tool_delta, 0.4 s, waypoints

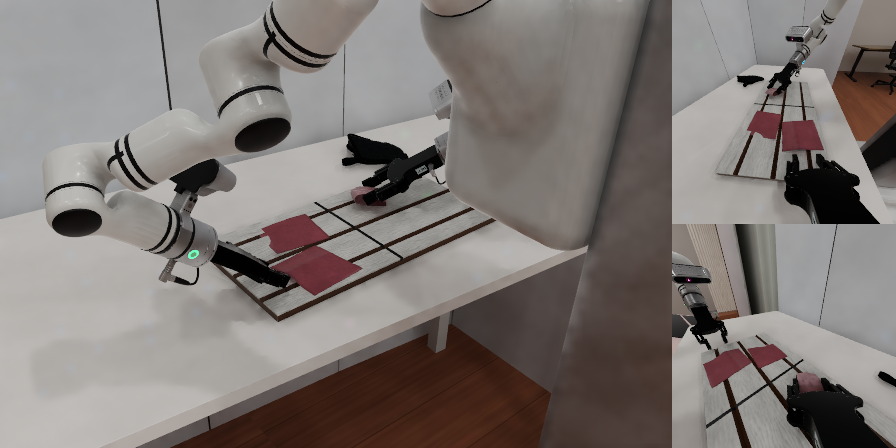R 69 531 1026, -85 53 2, 2 -1 100, 47. L -88 529 763, 54 66 53, 70 0 -72, 40. Camera 576, 1 51 86, 100 -1 0

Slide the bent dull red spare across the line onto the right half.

R477369477480499513494 L500500500500500500498
